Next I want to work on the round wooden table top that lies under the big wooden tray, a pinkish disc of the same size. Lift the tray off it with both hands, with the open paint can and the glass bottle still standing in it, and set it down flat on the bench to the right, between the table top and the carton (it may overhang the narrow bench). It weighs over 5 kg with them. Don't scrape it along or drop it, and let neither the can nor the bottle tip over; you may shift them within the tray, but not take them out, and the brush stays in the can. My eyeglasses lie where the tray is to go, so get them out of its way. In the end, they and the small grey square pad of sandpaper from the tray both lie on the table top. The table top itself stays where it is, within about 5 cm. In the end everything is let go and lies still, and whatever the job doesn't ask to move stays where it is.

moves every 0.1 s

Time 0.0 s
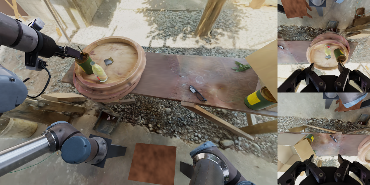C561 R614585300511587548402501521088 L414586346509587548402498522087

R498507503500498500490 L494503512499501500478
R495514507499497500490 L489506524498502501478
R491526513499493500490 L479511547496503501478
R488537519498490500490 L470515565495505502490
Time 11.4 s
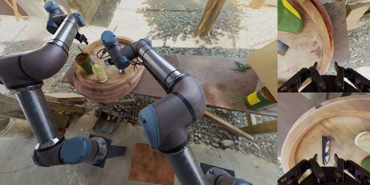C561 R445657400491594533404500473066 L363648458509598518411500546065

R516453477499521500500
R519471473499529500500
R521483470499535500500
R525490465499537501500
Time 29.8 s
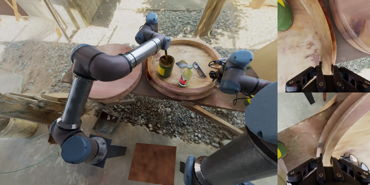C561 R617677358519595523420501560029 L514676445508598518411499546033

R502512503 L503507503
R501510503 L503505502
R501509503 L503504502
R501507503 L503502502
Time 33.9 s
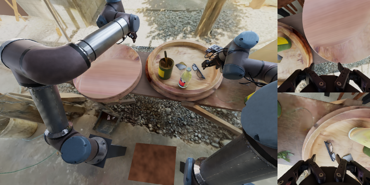C561 R604662378501594533400500504078 L462638436509598519411499546087

R472509537502465500500 L388481474499489500500
R476508532501470500500 L388484473499485500500
R479508527501475500500 L387487473499482500500
R485506519501483500500 L387489472499482500500
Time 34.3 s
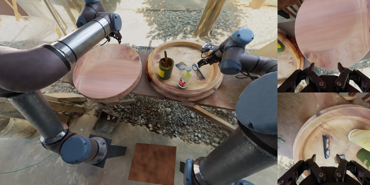C561 R598664386493594533402500478078 L435634431507598520407499536087

R491505512500489500500 L387490472499482500500
R495504506500494500500 L387491472500482500500
R497503503500497500500 L388491472500482500500
R498503501 L388492472500483500500
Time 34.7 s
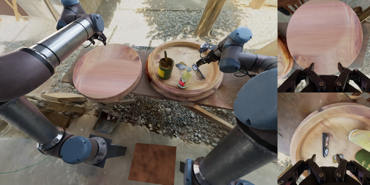C561 R597664388491594533404500472078 L411631425505598520403500524087

R499503501 L388492471499483500500
R499503500 L389492471499483500500
R500502500 L391492471499484500500
L405494475499486500500
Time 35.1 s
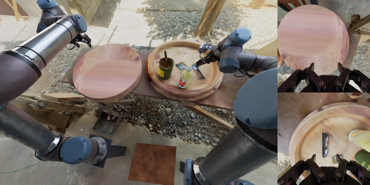C561 R596665388490594533404500471078 L385629419502598521400500510087

L419495478499488500500
L444497484499492500500
L465498489499495500500
L481498494500497500500
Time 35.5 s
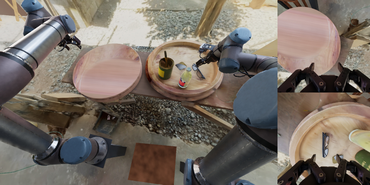C561 R596665388490594533404500471078 L366628415500598521400500500087

L490499496
L495499497
L497500498
L499500498
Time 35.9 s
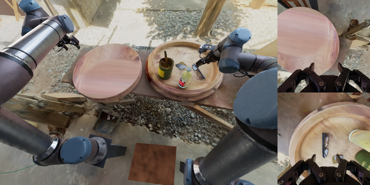C561 R596665388490594533404500471078 L365628414500598521400500499087

hold
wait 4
R500509501
R500519502
R499534503500501500500
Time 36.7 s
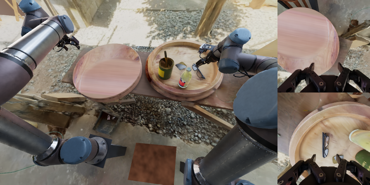C561 R597666388490594533404500471078 L365628414500598521400500499087

R499548504
R498550503
R498548503
R498541502
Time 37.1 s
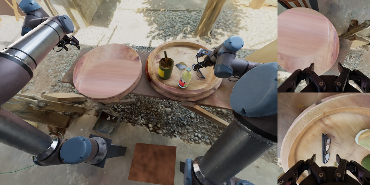C561 R597677389491594533404500472078 L365628414500598521400500499087

R498534501
R498524500
R499516500
R499510500
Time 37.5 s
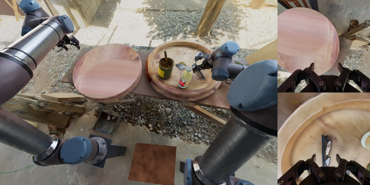C561 R597683389491594533404500472078 L365628414500598521400500499087

R499506500
R499504500
R499504500
R499503500
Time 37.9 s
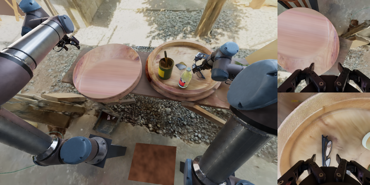C561 R597684389491594533404500472078 L365628414500598521400500499087

R499502500
hold
hold
hold
hold
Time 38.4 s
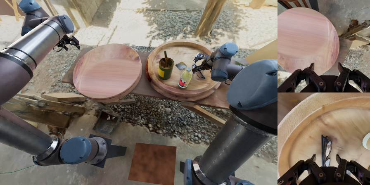C561 R596684389491594533404500472078 L365628414500598521400500499087

R500499499500501500460
R500500499500501500460
R500500499500501500460
hold
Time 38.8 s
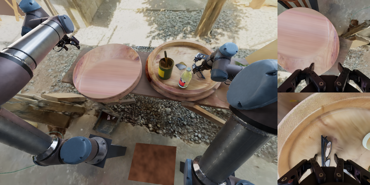C561 R596685389491594533404500473065 L365628414500598521400500499087

R500499500500500500460
R500498500500500500460
R501500500500500500462
R501500500500500500462
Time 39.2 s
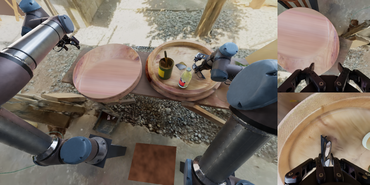C561 R596684389491594533404500473037 L365628414500598521400500499087

R499487500500500500463
R497474500500500500463
R494449501500500500463
R491428502
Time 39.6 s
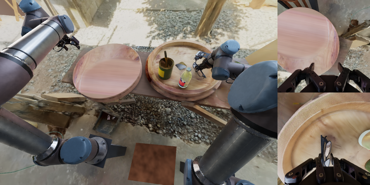C561 R596679389491594533404500473037 L365628414500598521400500499087

R488411503
R487401502
R482396502
R477394502
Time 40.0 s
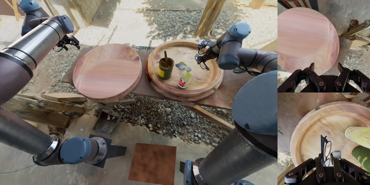C561 R593656390491594533404500473037 L365628414500598521400500499087

R463399503
R451404504
R433420505500497500490
R419434505500493500490
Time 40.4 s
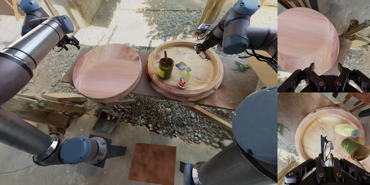C561 R582634391491594533404500472037 L365628414500598521400500499087

R406454506500491500490
R398470506500489500490
R393483506500489500490
R391493506499490500490
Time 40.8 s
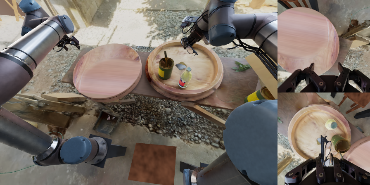C561 R558624392488594533406500465037 L365628414500598521400500499087

R390499506499490500490
R389502506499491500490
R388504507500490500490
R388506507500490500490
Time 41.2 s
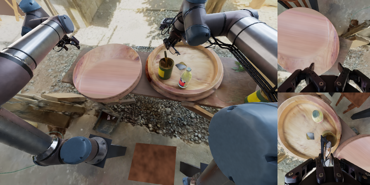C561 R532624394485594531410500457037 L365628414500598521400500499087

R389511507500490500490
R390516507500490500490
R391524507499493500490
R393531508499495500490
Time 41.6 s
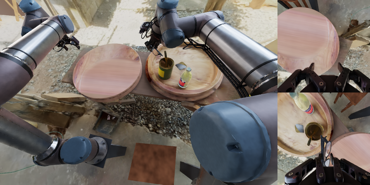C561 R505627396483594530413500450037 L365628414500598521400500499087

R396540508
R399547509
R402553509
R404557510
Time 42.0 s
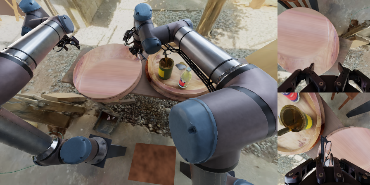C561 R481638398483594529414500449037 L365628414500598521400500499087

R405560510
R405561510
R415565509
R425569508
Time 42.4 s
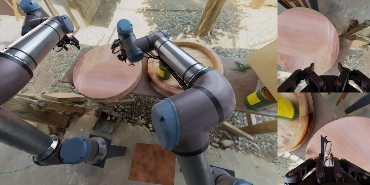C561 R459652401483594529414500449037 L365628414500598521400500499087

R447567505
R465564503
R481553502
R490543501
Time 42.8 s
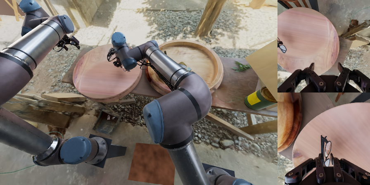C561 R449666402483594529414500449037 L365628414500598521400500499087

R495530501
R498520500
R498512500
R499508500
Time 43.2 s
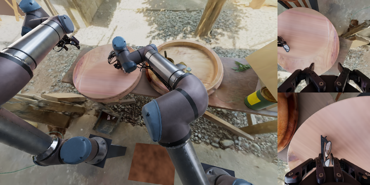C561 R448671402482594529414500449037 L365628414500598521400500499087

R499505500
R499504500
R499504500
R500503500
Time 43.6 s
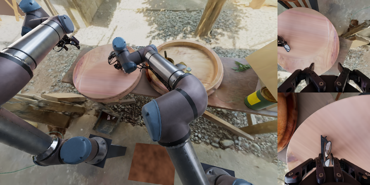C561 R448672402483594529414500449037 L365628414500598521400500499087

R500501500
hold
hold
hold
R500499500500500500540
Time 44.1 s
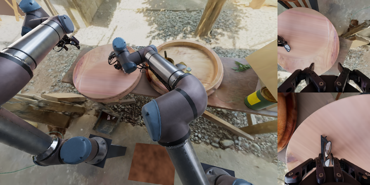C561 R448673402483594529414500449037 L365628414500598521400500499087

R500498500500500500540
R500498500500500500540
R500497500500500500540
R501484499500500500540
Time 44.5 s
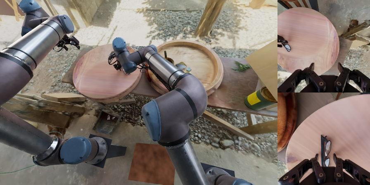C561 R448673402483594529414500449066 L365628414500598521400500499087

R502471497500500500529
R513449496501500500514
R525431495501500500511
R539431495500491499506
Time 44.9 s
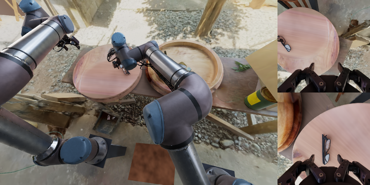C561 R450663401483594529414500448087 L365628414500598521400500499087

R550437495498482498500
R564440495497475498500
R576441495497471497500
R585441495497469497500
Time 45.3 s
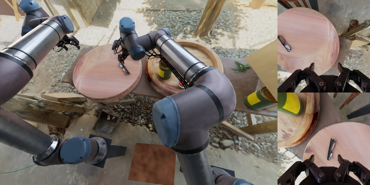C561 R465648400480595524425501434088 L365628414500598521400500499087

R591440495497468497500
R595443496497468497500
R599447497497468497500
R600454499497467497500
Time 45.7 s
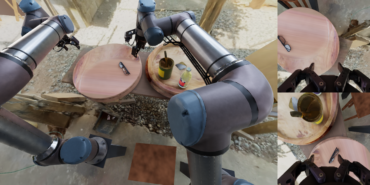C561 R484636399477596517443501418088 L365628414500598521400500499087

R600460502498465498500
R600468505499463499500
R600475507499462499500
R601482509500461499500
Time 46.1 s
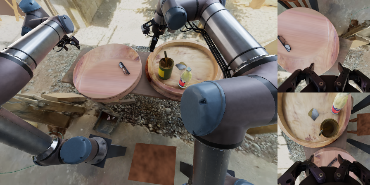C561 R511627401476597507473500404088 L365628414500598521400500499087

R603488511500460500500
R601495512500460500500
R599499512499460500500
R590504511500460500500
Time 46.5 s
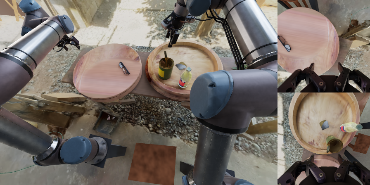C561 R536625403475597498506500400088 L365628414500598521400500499087

R583508510500460499500
R578522510500466499500
R576534510500472499500
R568556509499482500500
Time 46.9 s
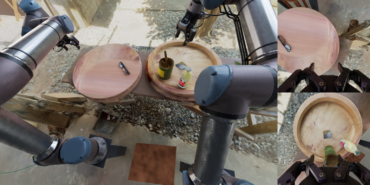C561 R555629406477597492535500406088 L365628414500598521400500499087

R560574508499489500500
R546588506499494500500
R534598505
R523589503
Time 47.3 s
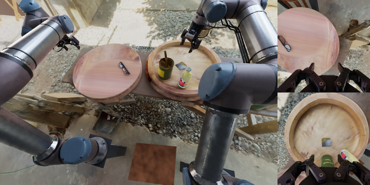C561 R566645408478597489542499409088 L365628414500598521400500499087

R516578502
R510555501
R506535500
R504520500
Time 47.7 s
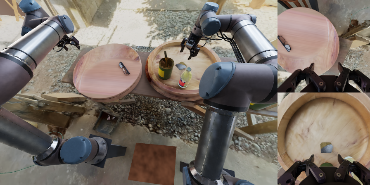C561 R570663408478597489542499409088 L365628414500598521400500499087

R502510500
R502506500
R501503500
R501502500
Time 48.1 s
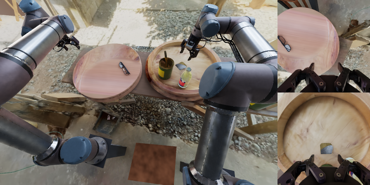C561 R570665408478597489542499409088 L365628414500598521400500499087

hold
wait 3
R500510499
R500521497
R501537494
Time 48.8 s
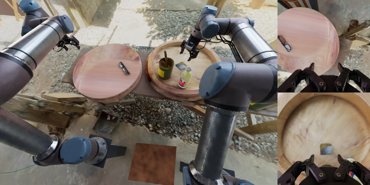C561 R570667408478597489542499409088 L365628414500598521400500499087

R501549492
R501551492
R501549493
R500541495
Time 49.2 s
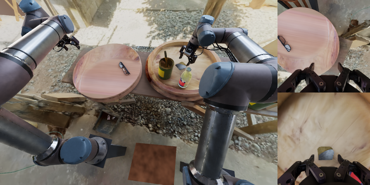C561 R570679406478597489542499409088 L365628414500598521400500499087

R500534497
R500523499
R500515499
R500508500
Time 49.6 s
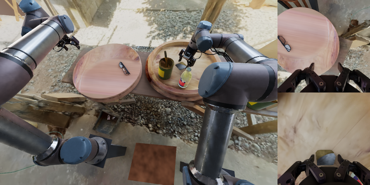C561 R570685405478597489542499409088 L365628414500598521400500499087

R500504500
hold
hold
hold
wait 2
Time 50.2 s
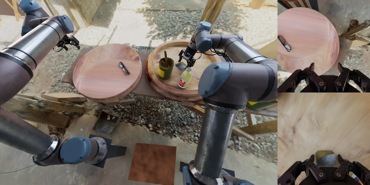C561 R570686405478597489542499409088 L365628414500598521400500499087

R500500500500500500460
R500500500500500500460
R500500500500500500460
hold
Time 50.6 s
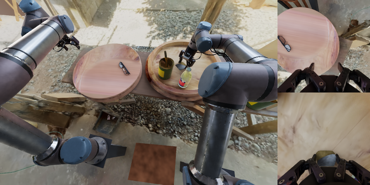C561 R570686406478597489542499409072 L365628414500598521400500499087

R500500500500500500460
R501501499500500500460
R499487498500500500460
R498473498500500500460
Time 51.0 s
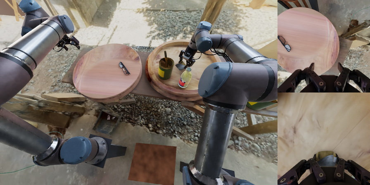C561 R570686406478597489542499409069 L365628414500598521400500499087

R496446497
R494421497
R492403497
R491392496
